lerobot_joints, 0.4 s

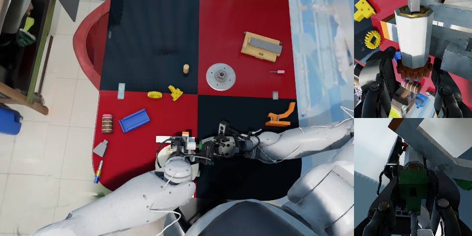R joints 80 12 -139 -116 95 -34 35, 259 -158 157, 66 75 0, -57 50 -66, 33. L joints -24 -88 33 -113 38 -1 -47, 322 -89 153, 38 -32 -87, -65 58 -50, 42. Camera 253 -33 994, 17 -14 -97, -64 -77 0
{"right_j1.pos": 79.7, "right_j2.pos": 12.0, "right_j3.pos": -139.3, "right_j4.pos": -116.4, "right_j5.pos": 94.5, "right_j6.pos": -34.1, "right_j7.pos": 34.8, "right_grip.pos": 27, "left_j1.pos": -24.1, "left_j2.pos": -88.0, "left_j3.pos": 32.5, "left_j4.pos": -112.6, "left_j5.pos": 37.5, "left_j6.pos": -0.8, "left_j7.pos": -47.3, "left_grip.pos": 35}

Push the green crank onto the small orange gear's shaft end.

{"right_j1.pos": 81.0, "right_j2.pos": 14.0, "right_j3.pos": -139.0, "right_j4.pos": -116.3, "right_j5.pos": 93.3, "right_j6.pos": -32.3, "right_j7.pos": 32.8, "right_grip.pos": 0, "left_j1.pos": -24.1, "left_j2.pos": -88.0, "left_j3.pos": 32.5, "left_j4.pos": -112.6, "left_j5.pos": 37.5, "left_j6.pos": -0.8, "left_j7.pos": -47.3, "left_grip.pos": 0}
